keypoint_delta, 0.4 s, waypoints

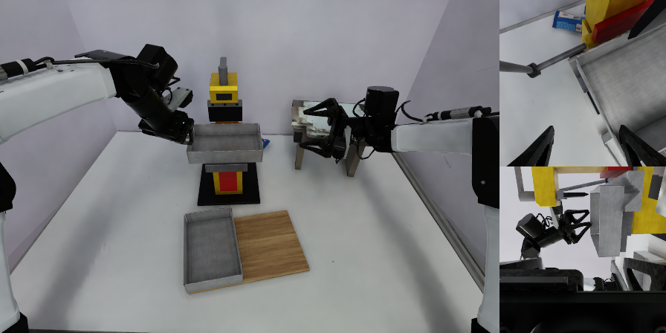R 148 349 540, -100 4 -1, 4 100 -2, 95. L -181 374 534, 19 88 44, 92 0 -39, 70. Camera 589, 1 66 75, 100 -1 0

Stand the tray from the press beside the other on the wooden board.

R500500500500496500500505499 L539508524450494561445494481
